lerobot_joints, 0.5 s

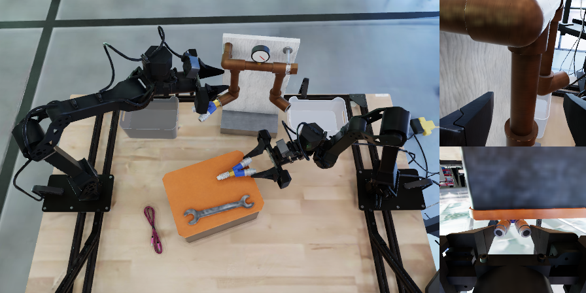R joints -19 110 27 83 -40 2, 35 -46 153, -34 94 1, -94 -34 2, 58. L joints 37 86 63 13 23 4, 224 34 319, 22 -96 -17, -97 -23 0, 48. Camera -316 40 1032, 43 0 -90, 0 -100 -1
{"right_j1.pos": -18.7, "right_j2.pos": 109.7, "right_j3.pos": 27.1, "right_j4.pos": 83.5, "right_j5.pos": -40.2, "right_j6.pos": 1.5, "right_grip.pos": 73, "left_j1.pos": 37.0, "left_j2.pos": 85.8, "left_j3.pos": 63.2, "left_j4.pos": 12.6, "left_j5.pos": 22.7, "left_j6.pos": 3.7, "left_grip.pos": 61}

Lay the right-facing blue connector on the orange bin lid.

{"right_j1.pos": -18.8, "right_j2.pos": 112.1, "right_j3.pos": 27.1, "right_j4.pos": 85.9, "right_j5.pos": -40.3, "right_j6.pos": 1.7, "right_grip.pos": 91, "left_j1.pos": 37.0, "left_j2.pos": 85.8, "left_j3.pos": 63.2, "left_j4.pos": 12.6, "left_j5.pos": 22.7, "left_j6.pos": 3.7, "left_grip.pos": 61}
